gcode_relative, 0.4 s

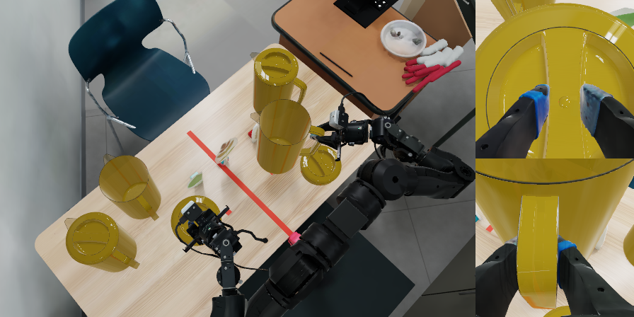R 225 -195 324, 74 52 -43, 57 -82 -2, 7. L 301 208 245, 68 -1 -73, 2 -100 3, 20. Camera 24 312 1415, 26 -26 -93, -71 -71 0

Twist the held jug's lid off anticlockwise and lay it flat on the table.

T1 G91 G1 X-12.3 Y-45.8 Z3.0 A0.1 B-0.2 C-9.0 S0.0
T2 G91 G1 X-20.7 Y23.4 Z-16.3 A0.0 B0.6 C4.3 S0.0
